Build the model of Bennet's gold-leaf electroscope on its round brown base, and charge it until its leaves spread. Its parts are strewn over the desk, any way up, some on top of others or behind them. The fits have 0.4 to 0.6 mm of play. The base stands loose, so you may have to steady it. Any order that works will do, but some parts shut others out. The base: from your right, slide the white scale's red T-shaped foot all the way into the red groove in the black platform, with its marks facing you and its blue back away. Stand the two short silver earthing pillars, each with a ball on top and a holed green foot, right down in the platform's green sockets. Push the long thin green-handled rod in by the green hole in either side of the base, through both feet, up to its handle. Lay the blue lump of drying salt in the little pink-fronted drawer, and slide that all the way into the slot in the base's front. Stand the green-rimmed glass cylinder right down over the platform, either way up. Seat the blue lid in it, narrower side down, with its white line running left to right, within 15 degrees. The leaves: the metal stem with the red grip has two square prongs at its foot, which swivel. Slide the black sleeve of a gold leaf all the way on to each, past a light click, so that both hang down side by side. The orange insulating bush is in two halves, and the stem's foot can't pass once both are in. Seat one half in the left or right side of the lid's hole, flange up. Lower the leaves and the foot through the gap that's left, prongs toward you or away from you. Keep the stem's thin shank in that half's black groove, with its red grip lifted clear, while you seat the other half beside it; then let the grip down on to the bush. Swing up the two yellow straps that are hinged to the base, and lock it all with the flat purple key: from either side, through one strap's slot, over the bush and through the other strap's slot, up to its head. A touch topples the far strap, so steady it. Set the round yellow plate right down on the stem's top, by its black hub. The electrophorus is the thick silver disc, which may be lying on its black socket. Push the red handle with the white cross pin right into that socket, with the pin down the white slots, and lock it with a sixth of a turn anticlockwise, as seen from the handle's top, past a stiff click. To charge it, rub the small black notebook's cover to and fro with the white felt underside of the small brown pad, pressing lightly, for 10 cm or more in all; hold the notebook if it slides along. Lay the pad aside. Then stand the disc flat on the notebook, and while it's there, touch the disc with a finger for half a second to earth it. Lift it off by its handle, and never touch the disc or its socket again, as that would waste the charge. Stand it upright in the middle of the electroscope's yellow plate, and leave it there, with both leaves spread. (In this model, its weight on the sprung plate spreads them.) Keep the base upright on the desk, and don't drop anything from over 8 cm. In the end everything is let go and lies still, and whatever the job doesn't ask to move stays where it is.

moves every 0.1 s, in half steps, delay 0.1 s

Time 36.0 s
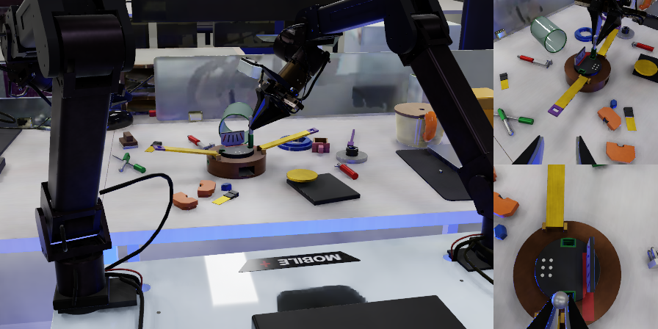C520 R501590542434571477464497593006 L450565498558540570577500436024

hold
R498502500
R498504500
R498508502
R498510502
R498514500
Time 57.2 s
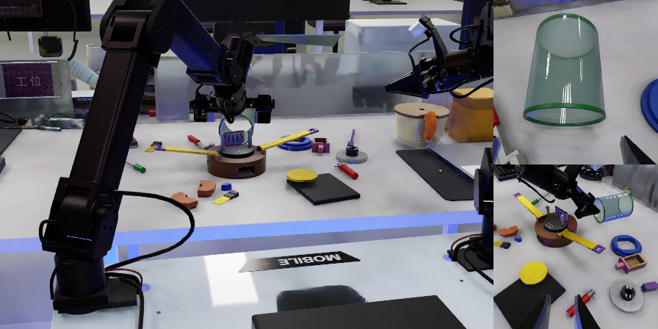C520 R562564522415534539541501591018 L495595567505561579600499494087

L500506510
L502512521
L502526529498500502500
L503536527495502503500
L502534523495502503500
L502526513
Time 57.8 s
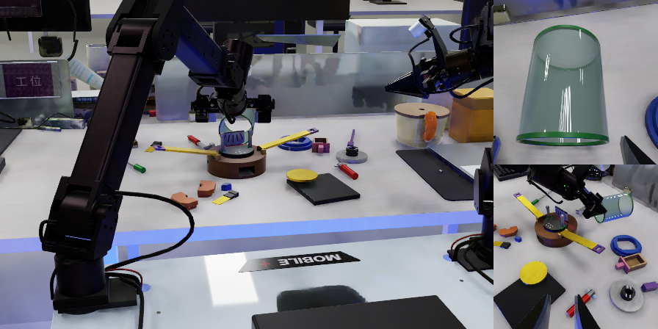C520 R562564522415534539541501591018 L495597573506560580600498494087

L502524509
L502522511
L502524511
L500524510
L501522506
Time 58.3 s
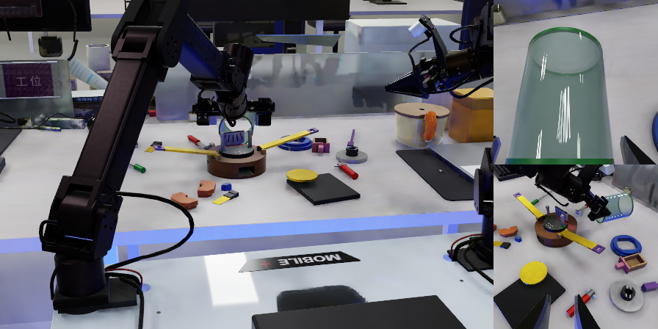C520 R562564522415534539541501591018 L496599577506560580600498494087

L501522506
L501522506
L499520504
L500516500
L500514498
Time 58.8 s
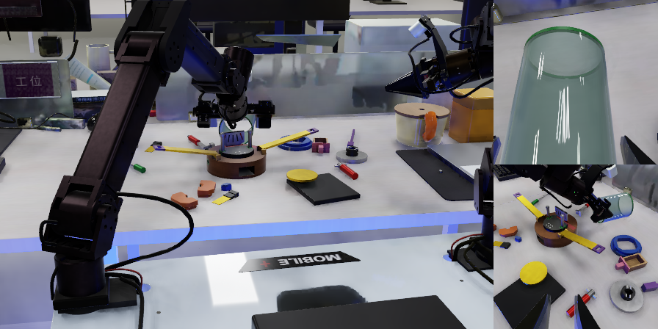C520 R562564522415534539541501591018 L496601579506560580600498494087

L501514496
L501514496
L501516496
L501512496
L500506498
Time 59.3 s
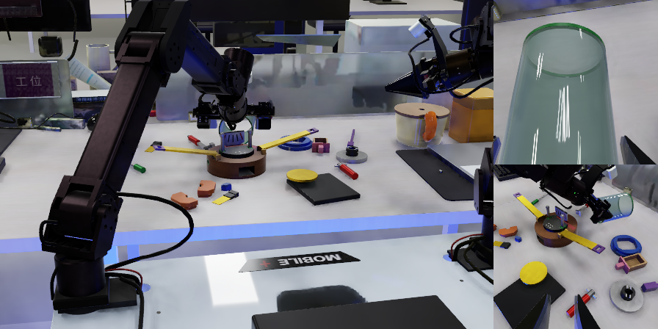C520 R562564522415534539541501591018 L496602579506561579600499494087

hold
hold
L500502500500500500460
L500502500500500500460
L500500500500500500460
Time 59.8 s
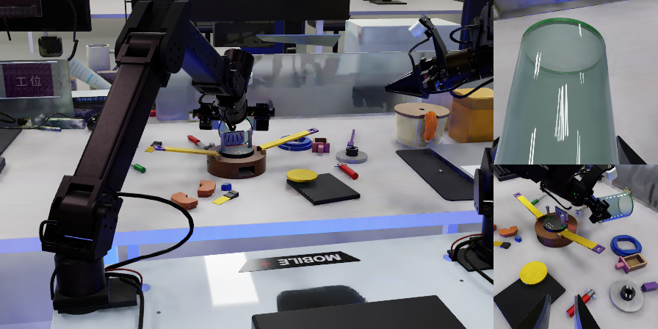C520 R562564522415534539541501591018 L496602578506561579600499493077

L500500500500500500460
L500500500500500500460
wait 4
L500492500
L500484500
L501460496497496493490
L501436494495494487490
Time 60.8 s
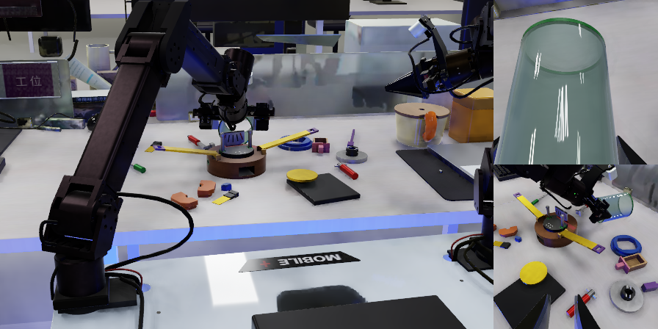C520 R562564522415534539541501591018 L496602578505562578600500493077

L503424484484480456490
L508420481477466430490
L504426468467452414490
L502436458457446410490
L501430443445436407490
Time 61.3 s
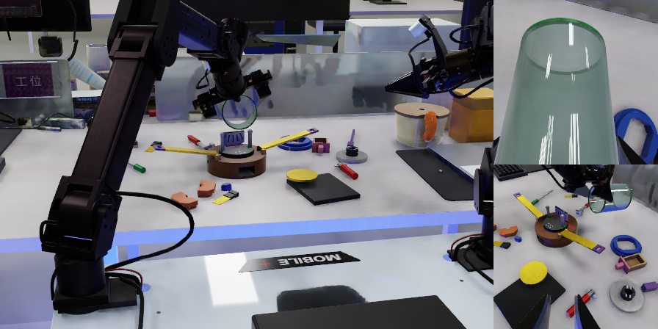C520 R562564522415534539541501591018 L497590573517573566590461519077

L503422433440430404490
L505420425436430412490
L505424425437432420490
L501426423433432429490
L500426418430432435490
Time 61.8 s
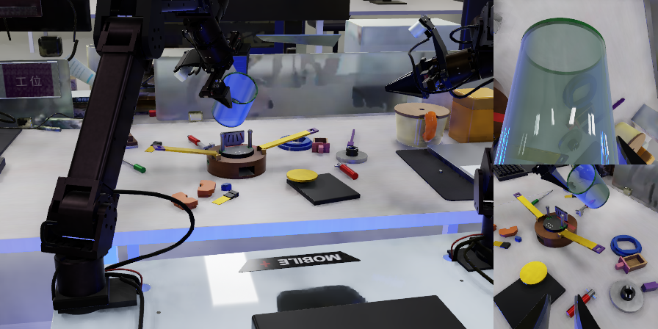C520 R562564522415534539541501591018 L497574559538582543528445579077

L500438418430434441490
L502454419430436445490
L503480435441448457490
L504502450453460468490
L504510472475478481490
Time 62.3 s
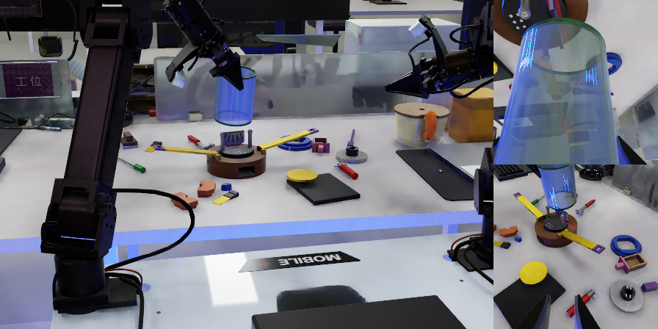C520 R562564522415534539541501591018 L495567544553581524471491595077

L506506491492490488490
L506494501502498492490
L504486501502500492490
L504484499501500494490
L505486497
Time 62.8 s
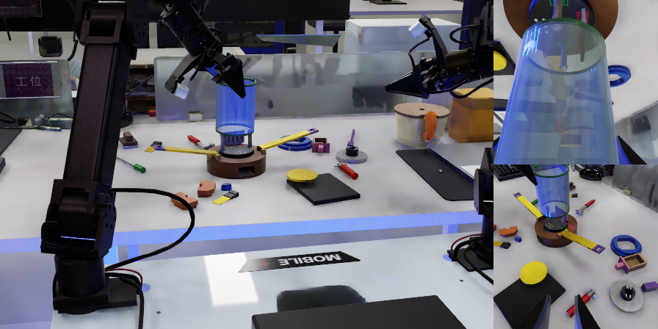C520 R562564522415534539541501591018 L495570542555581521464499593077

L505486497
L503486496
L505488497
L502492498
hold
hold
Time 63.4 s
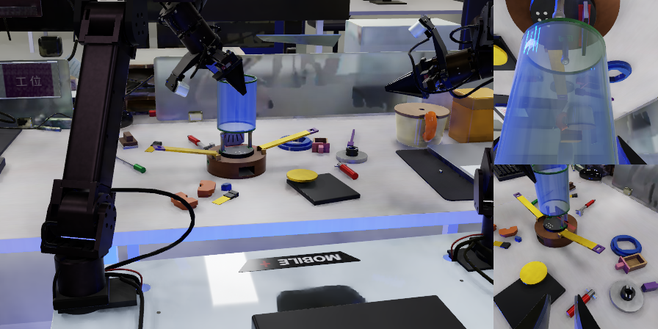C520 R562564522415534539541501591018 L496569542556580522464500593077

hold
L500504500
L498510498498500498490
L498512498
L500514500
L500514502
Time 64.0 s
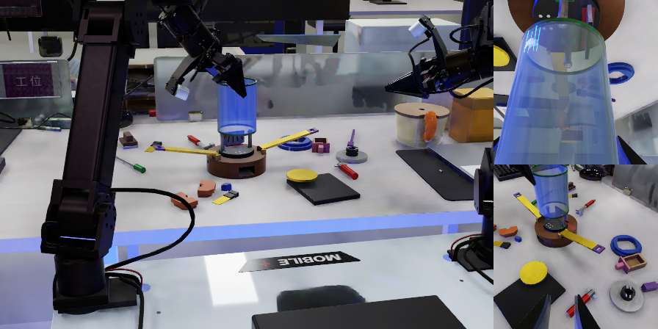C520 R562564522415534539541501591018 L496570542557579521464501593077

L500514502
L502514500
L502514500
L502512500
L500514500
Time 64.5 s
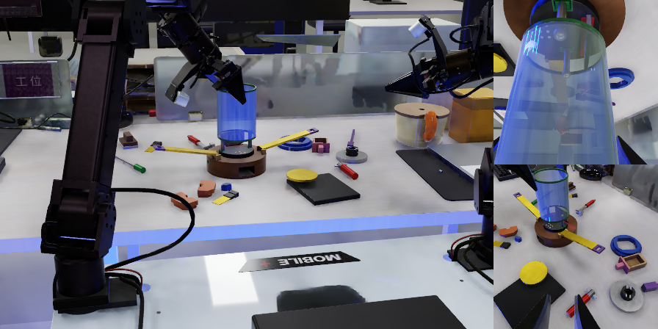C520 R562564522415534539541501591018 L495574542557579521464501593077

L500516500
L500514500
L502514502
L502514502
L500514502
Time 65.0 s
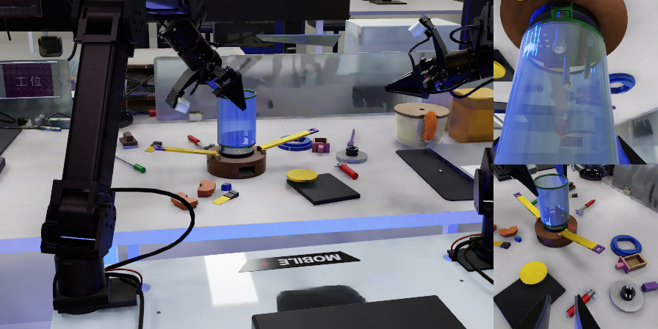C520 R562564522415534539541501591018 L496577542557579521464501593077

L500508500
hold
hold
hold
L500508498
L498514498
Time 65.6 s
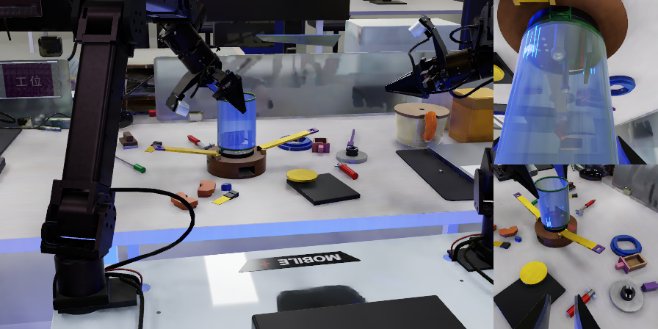C520 R562564522415534539541501591018 L496578542557579521464501593077

L498510500
hold
L500500502
L502502500
L500504500
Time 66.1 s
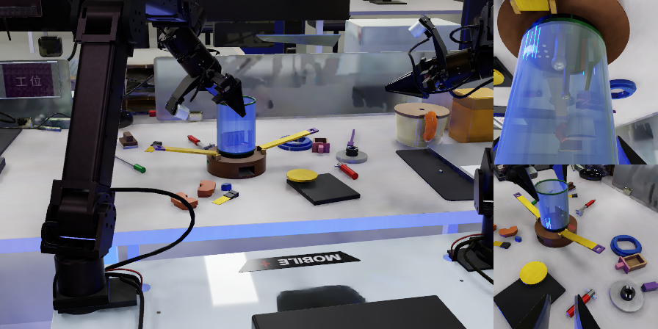C520 R562564522415534539541501591018 L495579542557579521464501593077

L500506500
L500508500
L500512500
L500516500
L500516500
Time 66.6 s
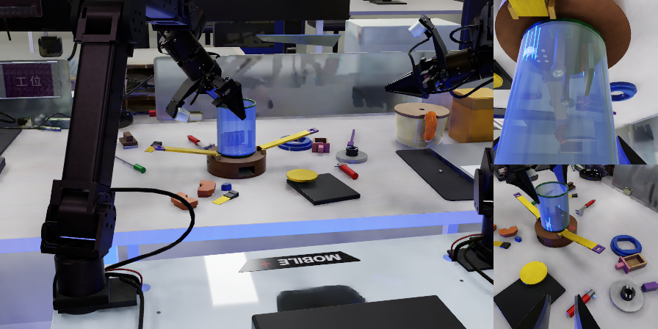C520 R562564522415534539541501591018 L495581542557579521464501593077

L500512500
L500510500
L500510500
L500500500
hold
hold
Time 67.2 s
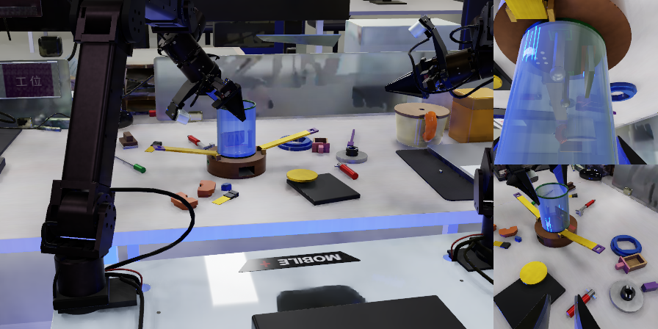C520 R562564522414534539541501591018 L495581542558579522464501593077

L500504500
L500504500
L500506500
L500506500
hold
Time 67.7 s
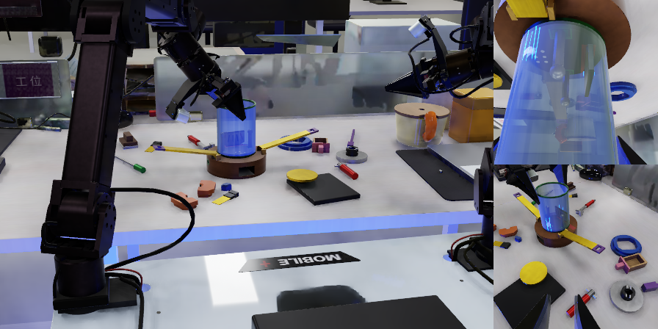C520 R562564522415534539541501591018 L495581542558579522464501593077

hold
hold
L500500500502500500514
L500500500502500498512
L500500500500500498510
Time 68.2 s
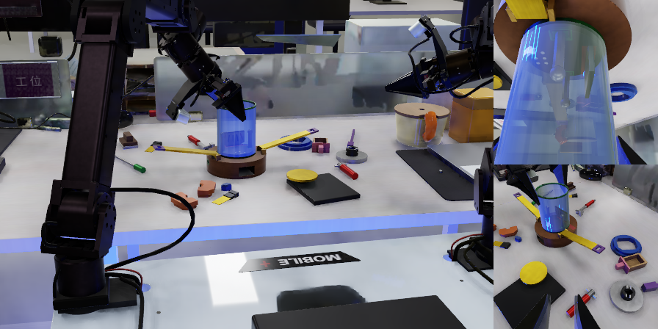C520 R562564522414534539541501591018 L496582542558579522464501593081

hold
hold
hold
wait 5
R497504526491504494540 L489488496
R492508551480506486540 L479474492500500502500
